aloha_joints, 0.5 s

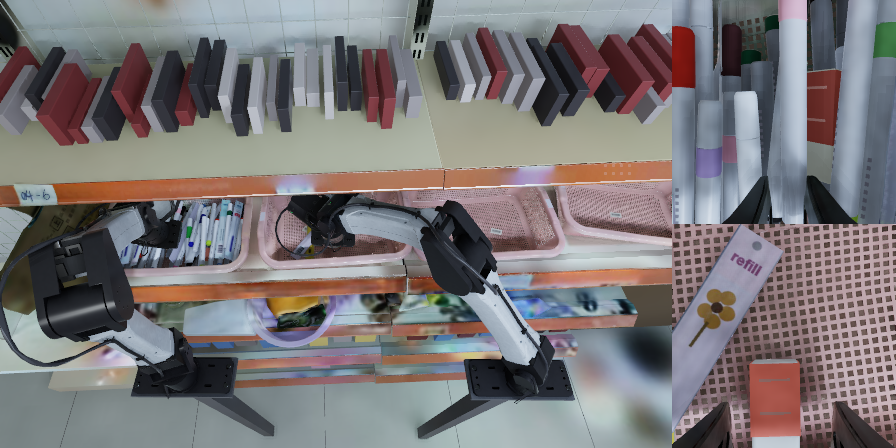R joints 56 136 110 -50 21 55, 339 38 20, 43 -2 -90, -4 -100 1, 47. L joints 17 88 47 -24 -2 22, 320 454 42, 39 16 -91, -4 -98 -18, 18. Camera -178 20 867, 55 1 -84, 1 -100 -1
[0.295, 1.536, 0.814, -0.413, -0.035, 0.377, 0.18, 0.971, 2.375, 1.919, -0.873, 0.374, 0.959, 0.48]

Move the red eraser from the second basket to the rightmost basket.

[0.292, 1.540, 0.787, -0.400, -0.043, 0.371, 0.00, 0.972, 2.392, 1.924, -0.865, 0.368, 0.946, 0.47]
